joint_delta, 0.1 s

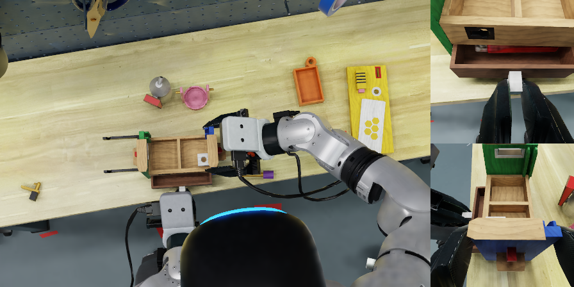R joints -50 -33 62 27 32 -8 41, 252 23 92, 4 86 -50, 100 -4 0, 66. L joints -9 34 -63 -5 -41 -8 51, 189 78 24, 78 -5 -62, -3 -100 4, 10. Camera 103 32 1029, 17 -2 -99, -11 -99 0

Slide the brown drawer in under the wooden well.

R512491513509498535491460 L486499508503488508493490
